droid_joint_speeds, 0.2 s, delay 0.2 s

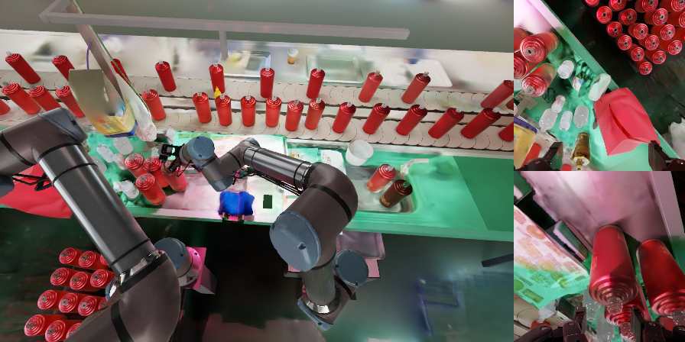R joints 138 -67 96 -158 -83 -8, 371 366 245, 32 56 -76, -87 50 0, 49. L joints 134 -119 95 -94 -87 -4, 159 670 519, 30 36 -88, -76 64 0, 87. Camera -171 6 1061, 54 2 -84, 6 -100 1

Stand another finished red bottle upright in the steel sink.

[0.00, 0.00, 0.00, 0.00, 0.00, 0.00, 0.45, 0.00, 0.00, 0.00, 0.00, 0.00, 0.00, 0.00]
